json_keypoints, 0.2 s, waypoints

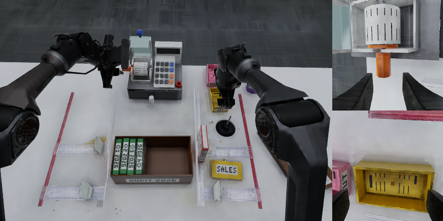R 491 -228 50, 21 1 -98, -98 -3 -21, 84. L 548 112 123, 47 -28 -84, -87 3 -50, 32. Camera 13 -38 692, 54 0 -84, 0 -100 0
{"right": {"points": [465.7, -229.3, 167.6, 541.4, -226.5, 61.0, 440.0, -229.1, 39.4]}, "left": {"points": [491.2, 145.7, 223.2, 525.2, 113.2, 109.8, 570.2, 111.5, 135.7]}}

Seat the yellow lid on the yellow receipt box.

{"right": {"points": [464.8, -229.2, 179.5, 540.8, -226.4, 73.0, 438.8, -229.1, 51.3]}, "left": {"points": [491.1, 145.7, 223.2, 525.2, 113.3, 109.8, 570.3, 111.6, 135.8]}}
